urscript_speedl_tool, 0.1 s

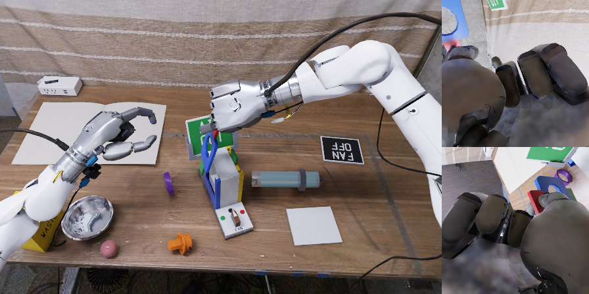R -5 525 516, -31 89 34, 95 30 9, 5, tips -10 -160 229, -6 -168 228, 4 -138 136, 28 -137 128, 36 -151 114. L -149 532 523, 86 39 33, -2 -62 79, 25, tips -54 150 220, -51 182 221, -24 140 124, -1 144 121, 16 150 113. Camera 824, 1 75 66, 100 -1 0

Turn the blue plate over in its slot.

speedl(in_tool([0.002, -0.034, 0.000, -0.32, 0.17, -0.59]), a=5) # right
rq_move(255) # right
set_thumb([0.000, 0.000, 0.000]) # right
set_index([0.000, 0.000, 0.000]) # right
set_middle([0.000, 0.000, 0.000]) # right
set_ring([0.000, 0.000, 0.000]) # right
set_little([0.000, 0.000, 0.000]) # right
speedl(in_tool([0.000, 0.000, 0.000, 0.00, 0.00, 0.00]), a=5) # left
rq_move(180) # left
set_thumb([0.000, 0.000, 0.000]) # left
set_index([0.000, 0.000, 0.000]) # left
set_middle([0.000, 0.000, 0.000]) # left
set_ring([0.000, 0.000, 0.000]) # left
set_little([0.000, 0.000, 0.000]) # left
